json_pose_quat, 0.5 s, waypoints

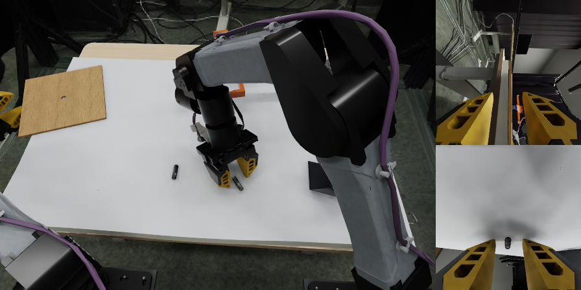R 225 -5 14, -33 -23 -91, 57 -82 0, 36. L 421 563 -1, 89 -46 -1, 2 2 100, 40. Camera -85 -3 556, 58 6 -81, 6 -100 -3
{"right": {"position": [0.225, -0.005, 0.014], "rotation": [0.062, 0.934, 0.292, -0.197], "gripper": 0.036}, "left": {"position": [0.421, 0.563, -0.001], "rotation": [0.608, 0.601, 0.377, 0.356], "gripper": 0.040}}

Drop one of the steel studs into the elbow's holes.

{"right": {"gripper": 0.000}, "left": {"gripper": 0.041}}
